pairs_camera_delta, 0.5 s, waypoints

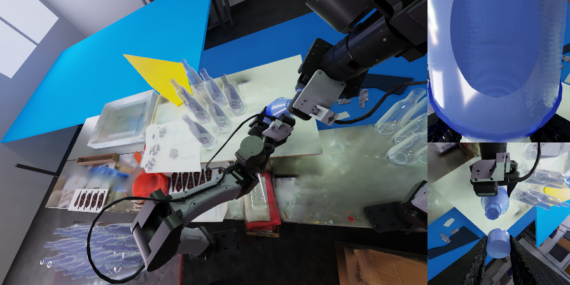R 202 -120 372, -3 7 100, -88 -48 1, 30. L 194 -89 547, 41 -85 35, 90 44 3, 67. Camera 702, -39 -42 -82

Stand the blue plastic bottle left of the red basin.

R: position x=-1 y=-1 z=+1 rotation rx=+0.0 ry=+0.0 rz=+0.1 grip=-6 | L: position x=-5 y=-2 z=-8 rotation rx=+1.1 ry=+0.6 rz=-0.8 grip=-41
